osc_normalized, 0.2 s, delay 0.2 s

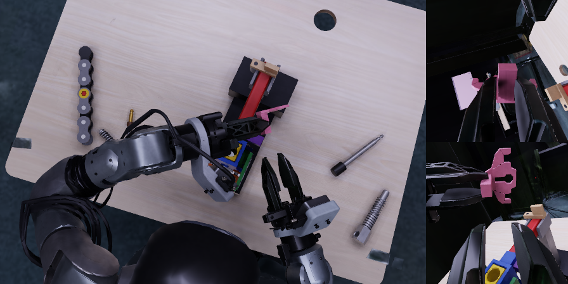R 238 -42 300, 81 58 10, 56 -71 -42, 21. L 277 -4 334, 55 -75 -37, -7 39 -92, 13. Camera 112 11 1082, 16 5 -99, 32 -95 0

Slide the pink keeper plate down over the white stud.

[-0.031, -0.047, -0.120, 0.060, 0.188, 0.116, 0.49, -0.080, 0.176, 0.025, 0.070, 0.045, -0.103, 1.00]
